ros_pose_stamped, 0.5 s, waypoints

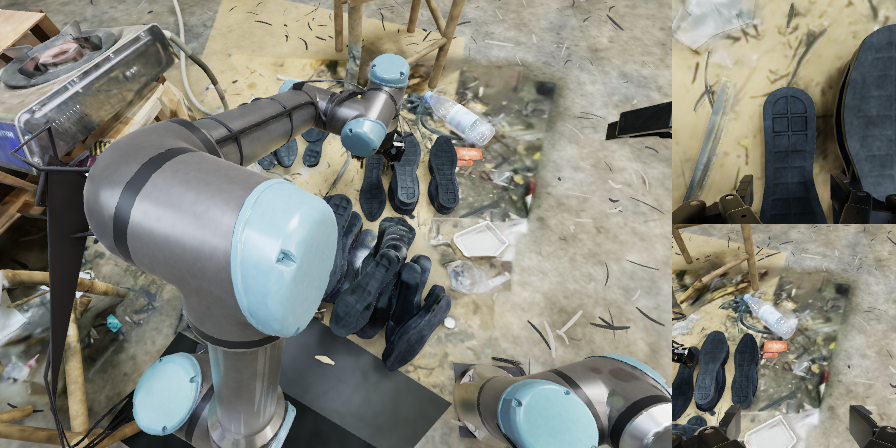R 373 -373 438, 53 0 -85, 0 -100 0, 88. L 575 -43 59, 0 0 -100, -4 -100 0, 67. Camera 77 11 762, 40 6 -91, 7 -100 -3
right_pose: {position: {x: 0.3728, y: -0.3733, z: 0.4381}, orientation: {x: 0.962, y: -0.002, z: 0.275, w: 0.000}}
right_gripper: {position: 0.0876}
left_pose: {position: {x: 0.5745, y: -0.0433, z: 0.0589}, orientation: {x: -1.000, y: 0.022, z: -0.001, w: 0.001}}
left_gripper: {position: 0.0673}

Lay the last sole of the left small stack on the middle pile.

left_pose: {position: {x: 0.5762, y: -0.0442, z: 0.0101}, orientation: {x: -0.999, y: 0.022, z: -0.001, w: -0.030}}
left_gripper: {position: 0.0676}
